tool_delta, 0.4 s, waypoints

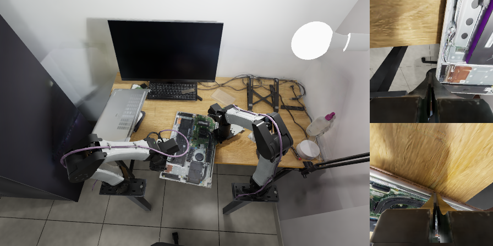R 174 925 426, 12 99 -5, 42 -10 -90, 0. L -117 935 294, 2 98 18, 99 0 -13, 0. Camera 945, 1 86 51, 100 -1 0

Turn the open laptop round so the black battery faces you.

R491455495510491504500 L484542493495502465500
